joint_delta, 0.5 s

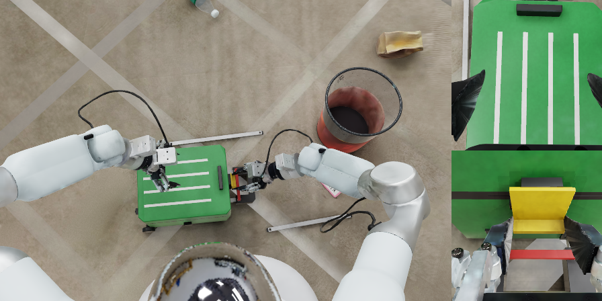R joints -4 56 -85 55 50 30 -35, 413 -69 85, 0 81 -59, 100 0 0, 46. L joints -40 -49 109 -94 -59 7 29, 427 95 251, -1 -50 -86, -100 1 0, 92. Camera 99 -10 1425, 30 -3 -95, -10 -99 0

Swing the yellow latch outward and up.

R647489438727436107600493
